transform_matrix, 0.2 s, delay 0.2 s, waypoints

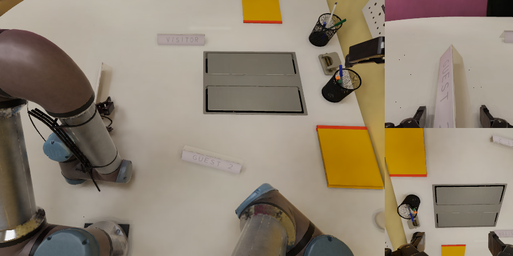R 374 -332 412, 46 3 -89, 0 100 4, 88. L 511 385 12, 83 0 -55, 0 -100 0, 76. Camera 76 2 765, 39 2 -92, 2 -100 -1
right matrix: -0.887 0.001 0.462 0.374 0.018 0.999 0.031 -0.332 -0.462 0.035 -0.886 0.412; gripper: 0.088
left matrix: 0.554 0.002 0.832 0.511 -0.001 -1.000 0.003 0.385 0.832 -0.003 -0.554 0.012; gripper: 0.076

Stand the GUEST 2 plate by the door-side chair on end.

left matrix: 0.552 0.003 0.834 0.507 -0.002 -1.000 0.004 0.385 0.834 -0.004 -0.552 0.010
